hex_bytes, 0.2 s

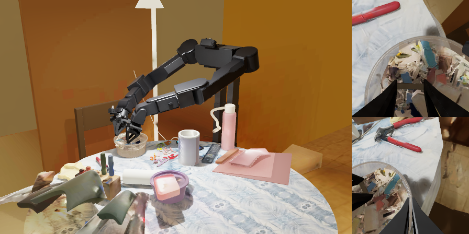R -313 723 1726, -21 70 -69, -88 18 44, 4. L -244 729 1660, -42 90 -10, -23 0 97, 38. Camera 811, 0 34 94, 100 0 0

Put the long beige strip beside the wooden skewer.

80E7E88028068037FAFF17E880081A800800800ADF
